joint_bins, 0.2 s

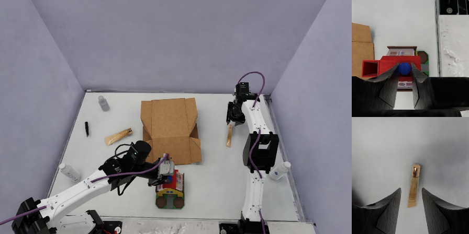R joints 0 136 124 -60 -2 8, 505 -305 70, 32 3 -95, -14 -99 -8, 36. L joints -46 72 51 -20 38 27, 170 3 171, -1 -86 -51, -100 1 1, 20. Camera -86 -35 980, 56 2 -83, 2 -100 -1

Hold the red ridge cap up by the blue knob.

128 129 129 129 130 130 104 128 128 128 128 128 128 0
